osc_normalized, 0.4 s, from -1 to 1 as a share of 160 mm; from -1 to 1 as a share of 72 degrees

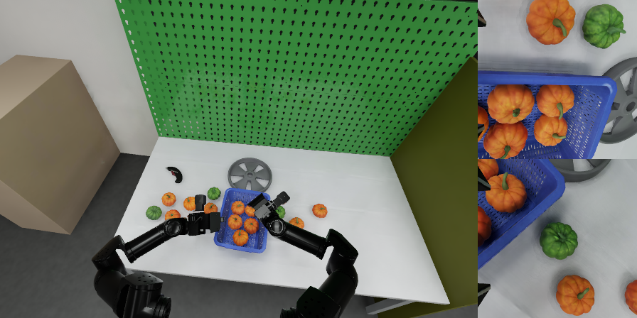R 500 -152 179, 37 -15 -91, -71 -68 -18, 89. L 461 114 133, 47 -39 -79, -6 -91 41, 90. Camera -78 -29 1280, 64 4 -76, 10 -99 3

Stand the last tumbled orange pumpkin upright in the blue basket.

[-0.255, -0.348, 0.116, 0.000, 0.001, -0.001, -0.67, -0.002, 0.330, 0.348, 0.001, -0.003, 0.002, -0.67]
